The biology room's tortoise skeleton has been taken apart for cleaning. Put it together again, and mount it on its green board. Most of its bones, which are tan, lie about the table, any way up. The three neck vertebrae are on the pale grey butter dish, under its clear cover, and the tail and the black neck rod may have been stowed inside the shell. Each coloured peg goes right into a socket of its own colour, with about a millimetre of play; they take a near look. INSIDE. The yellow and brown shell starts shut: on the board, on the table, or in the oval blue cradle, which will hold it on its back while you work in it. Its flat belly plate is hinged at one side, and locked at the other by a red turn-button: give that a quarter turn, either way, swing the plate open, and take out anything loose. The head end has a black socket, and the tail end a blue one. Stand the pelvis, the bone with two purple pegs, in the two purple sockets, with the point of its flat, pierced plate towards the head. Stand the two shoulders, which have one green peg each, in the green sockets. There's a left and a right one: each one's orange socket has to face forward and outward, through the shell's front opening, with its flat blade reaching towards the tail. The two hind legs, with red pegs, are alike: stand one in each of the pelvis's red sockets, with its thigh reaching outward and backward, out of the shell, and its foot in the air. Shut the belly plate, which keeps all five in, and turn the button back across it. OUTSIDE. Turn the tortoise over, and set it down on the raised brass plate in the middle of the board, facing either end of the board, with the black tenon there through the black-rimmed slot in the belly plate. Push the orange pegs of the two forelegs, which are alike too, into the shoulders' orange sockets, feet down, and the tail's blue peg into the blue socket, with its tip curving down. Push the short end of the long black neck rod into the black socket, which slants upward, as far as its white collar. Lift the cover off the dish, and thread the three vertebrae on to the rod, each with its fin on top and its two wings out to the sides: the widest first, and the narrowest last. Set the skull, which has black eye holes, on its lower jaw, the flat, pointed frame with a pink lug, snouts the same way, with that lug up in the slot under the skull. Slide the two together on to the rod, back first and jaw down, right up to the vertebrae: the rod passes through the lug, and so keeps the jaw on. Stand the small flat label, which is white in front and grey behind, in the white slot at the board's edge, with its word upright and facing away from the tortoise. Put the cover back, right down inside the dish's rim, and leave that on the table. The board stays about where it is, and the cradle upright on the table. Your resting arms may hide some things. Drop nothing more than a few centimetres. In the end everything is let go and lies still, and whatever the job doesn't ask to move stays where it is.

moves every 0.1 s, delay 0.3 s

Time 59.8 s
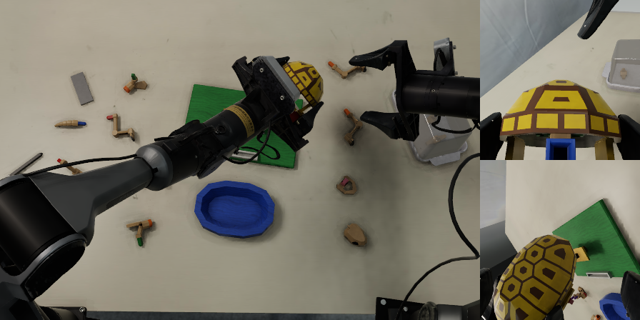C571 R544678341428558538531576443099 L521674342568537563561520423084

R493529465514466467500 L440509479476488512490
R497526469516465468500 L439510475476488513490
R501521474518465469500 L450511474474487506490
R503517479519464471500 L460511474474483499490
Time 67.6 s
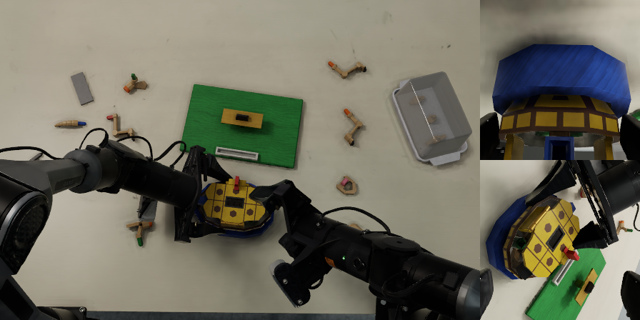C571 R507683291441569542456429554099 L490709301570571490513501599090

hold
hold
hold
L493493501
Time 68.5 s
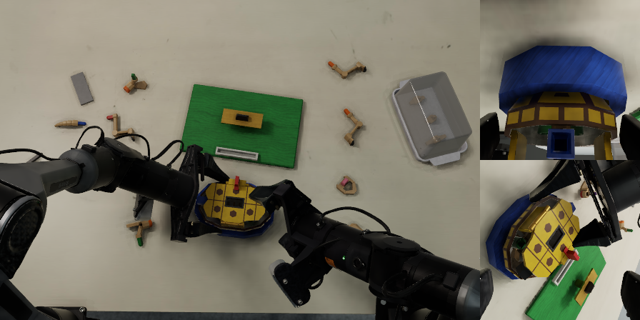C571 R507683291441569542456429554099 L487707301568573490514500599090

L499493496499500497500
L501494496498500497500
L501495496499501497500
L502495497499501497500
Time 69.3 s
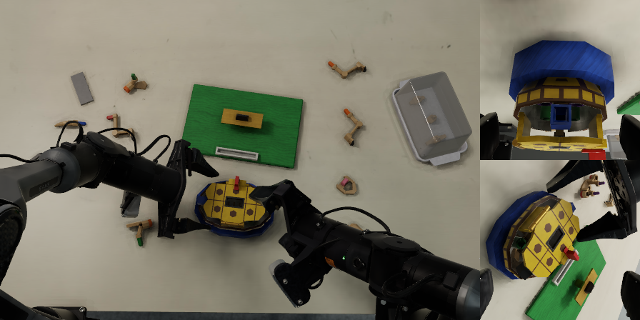C571 R507683291441569542456429554099 L484703302569571490513501599090

hold
hold
R504499506500503500500 L496495501499495500494
R508498512500506499500 L492490501499491500494
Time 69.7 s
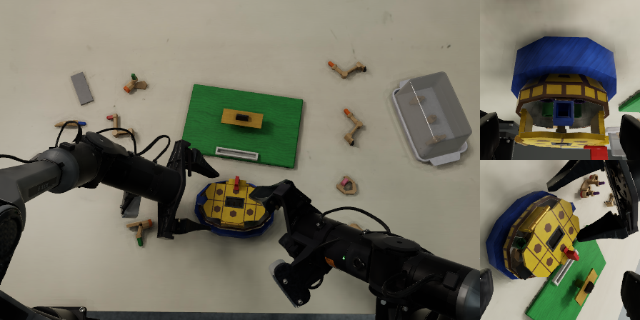C571 R507683291441569542456429554099 L484703301570571490514501599090

R521496527500514498500 L487477502499485500473
R534494540500521497500 L484467503500480500476
R547492546496531498500 L493459507509491500487
R555491547493537501500 L502457510517504501500
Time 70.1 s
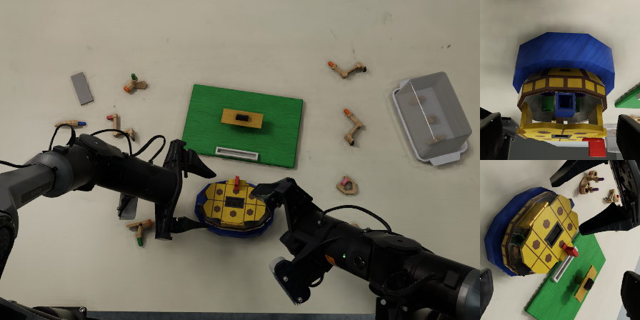C571 R508683293443569544457429555099 L482700301571570493509501600079

R558493539489541505500 L514458512525519502486
R558494532487543509500 L523458512530528503486
R556496523486544512500 L528458509532533504492
R555496517486544514500 L529457506533535505500
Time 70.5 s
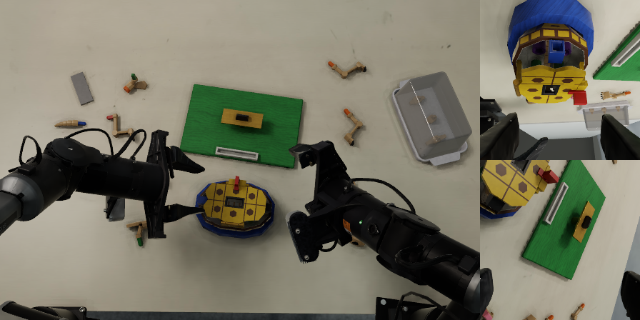C571 R523680307461571558477431569099 L481687303572569506502490600058

R554496510487544515500 L528458504534536506500
R553496506487544516500 L526458502534535507500
R550496500487543517500 L522472499532535511486
R547496496488543518500 L519485497530535516486
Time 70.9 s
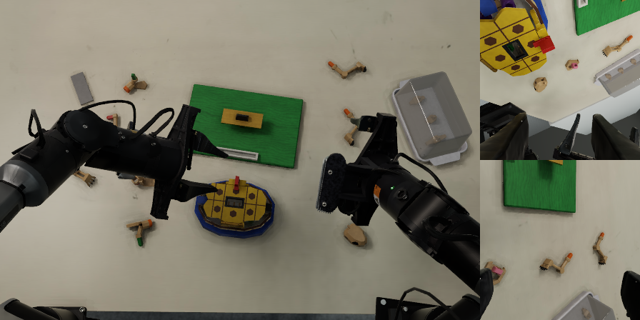C571 R541678315483577562522442578099 L490673306572569504535459584048

R543496491488542519500 L510513496524533525493
R541496489489542520500 L504536498520530532500
R537495486490542521500 L496552502518526537485
R532494483490542522500 L492557506518523538485
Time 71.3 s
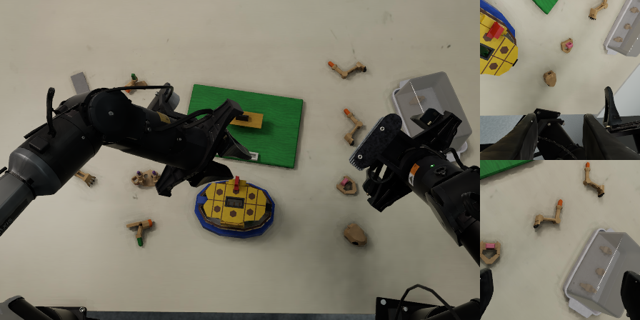C571 R558676316498583556566459563099 L497663305564577501568443546035

R526493482491539521500 L493550512519520535492
R522493482492536521500 L496541516520519532500
R515494486494528516500 L500526515517515523500
R509496490496520512500 L503516514514511516500
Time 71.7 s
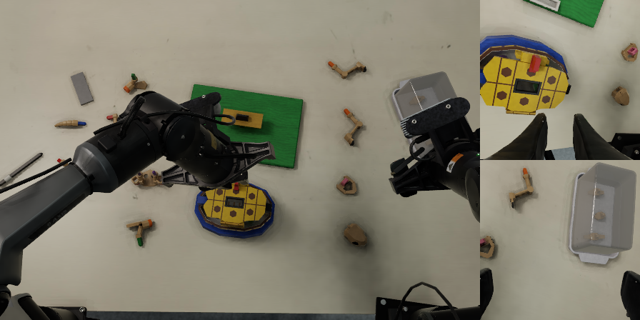C571 R570674311504588547595481527099 L495679303530595501595470511020

R503498494498511507500 L504507510509506508500
R501499497499505504500 L505502507506503503500
R500499499500502502500 L505500505503501500500
L505500504
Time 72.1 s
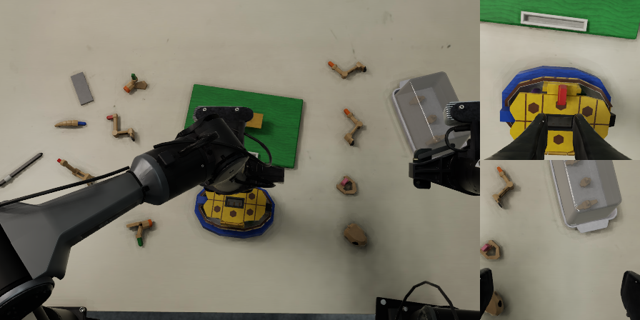C571 R575672307503592540600498498099 L494688306506599514600495491020

L506500504
L506500504
L505500503
L503500502
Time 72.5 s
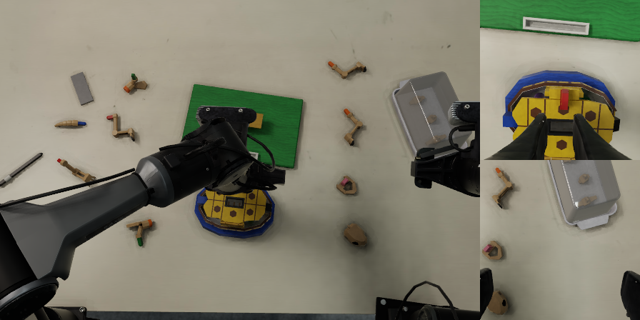C571 R575671307502592539600499495099 L494689306504599516599497490020

L502500502
L502500501
hold
hold
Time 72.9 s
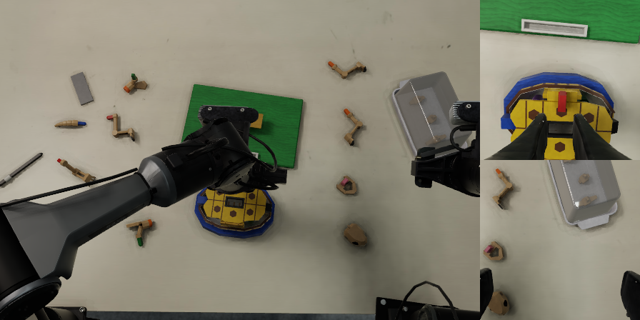C571 R575671307502592540600500494099 L494689307504599516599498490020

L502505502
L502510504501501500500
L502517505
L501522505501502500500
L499523503
L497521503
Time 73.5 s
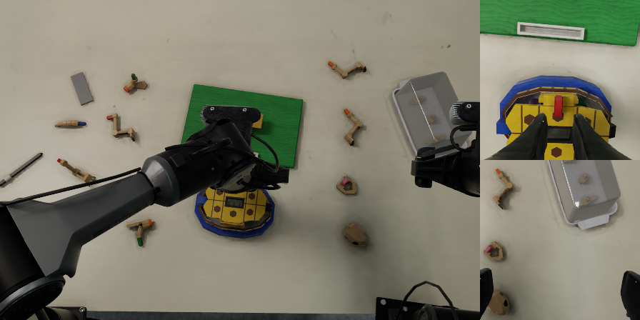C571 R575671307502592540600500494099 L495690308505598517599497489020

L496513502
L496507502
L496504501
L496503500
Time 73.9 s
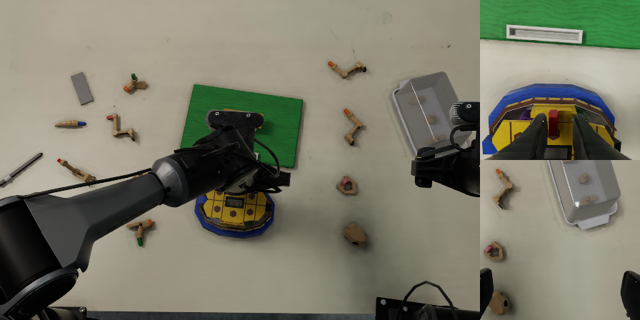C571 R575671307502592540600500494099 L497696309505598518599497488020

L496503500499500501479
L495503500499500501479
L497502500499500501492
L498502499499500501495
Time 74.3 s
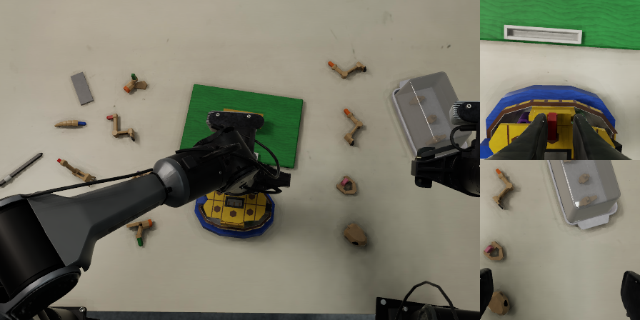C571 R575671307502592540600500494099 L497697309506598518599497487020

L498502498499500501495
L498502498499500501495
L498502499
L499502499
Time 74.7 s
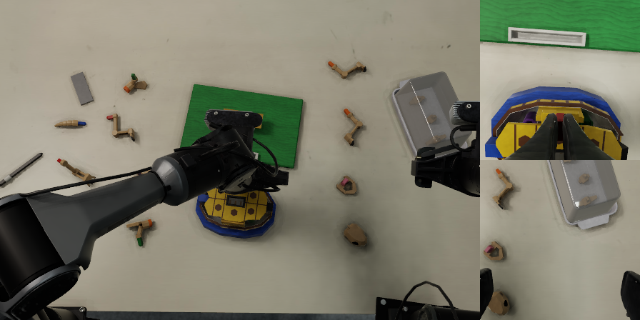C571 R575671307502592540600500494099 L496697309505598518599497488006

L499502499
L499501499
L499501499
L499501499
hold
L500501500500505500495
L500501500500511500495
L500501499501521500495
L499501498501527500495
L499501498501531500495
L499501498501532500495
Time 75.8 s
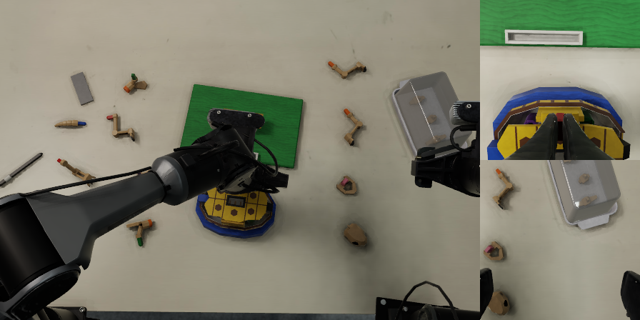C571 R575671307502592540600500494099 L496697309506598518598498480006

L499501498501532501495
L499501498501533501495
L499501498501533500495
L498501498501533500495
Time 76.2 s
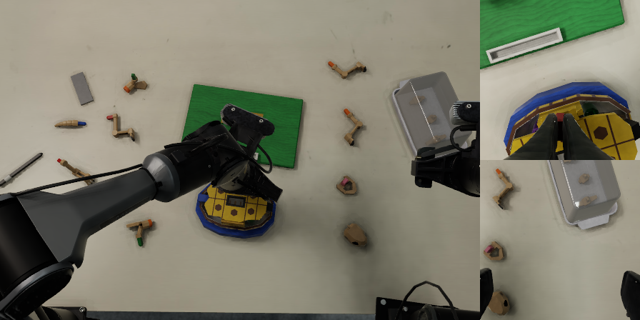C571 R575671307502592540600500494099 L496697309511598515586498449006

L498501498501533500495
L498501498501533500495
L499501498501533500495
L499501498501533501495
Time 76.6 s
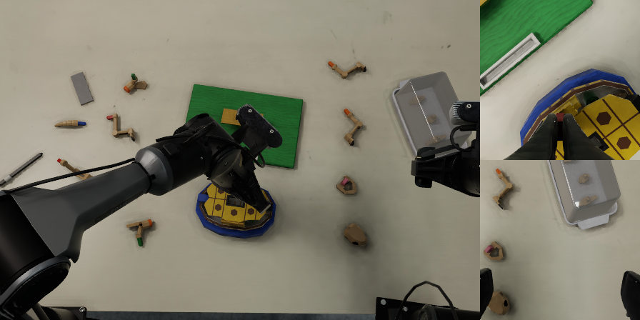C571 R575671307502592540600500494099 L496697309516598511562499421006

L499501497501532501495
L499501498501533501495
L499501499501533501495
L499501499501533501495
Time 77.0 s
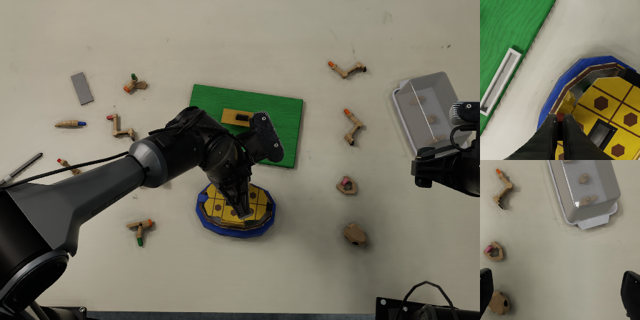C571 R575671307502592540600500494099 L496697309519598506530500405006

L499501499501527501495
L499501499500521500494
L500501499500512500494
L500501499500506500494
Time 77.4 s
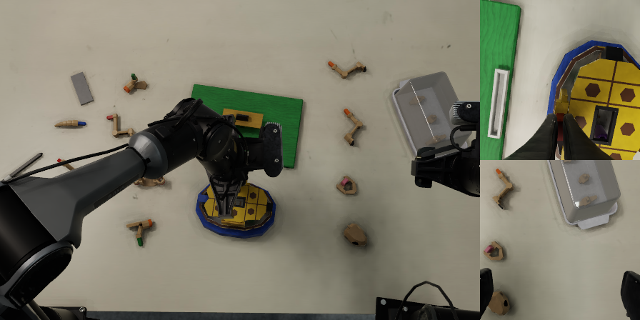C571 R575671307502592540600500494099 L496697309520598500495501400006

hold
hold
hold
hold
